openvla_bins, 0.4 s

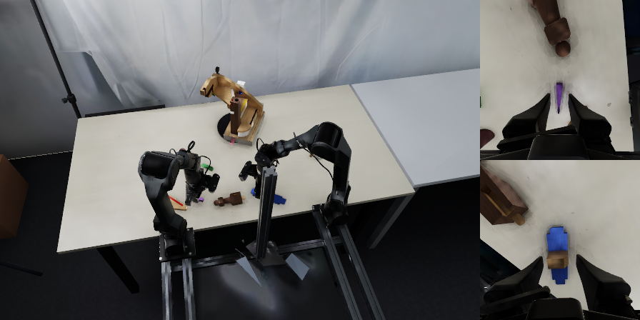R 99 122 1331, 6 64 77, 38 -72 58, 58. L -170 143 1322, -1 63 78, -23 75 -61, 29. Camera 1146, 0 -63 -78

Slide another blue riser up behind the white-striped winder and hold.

128 131 132 128 128 128 153 128 131 132 128 128 128 78
